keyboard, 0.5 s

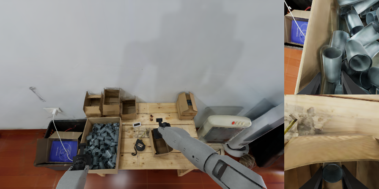R 129 1002 379, -8 98 20, 99 6 12, 26. L -382 998 227, -28 83 48, 96 22 18, 29. Base. Camera 1084, 1 80 60, 100 -1 0

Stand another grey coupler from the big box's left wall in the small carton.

R> a1 f26 w3 x7 L> a1 f11 w8 x1
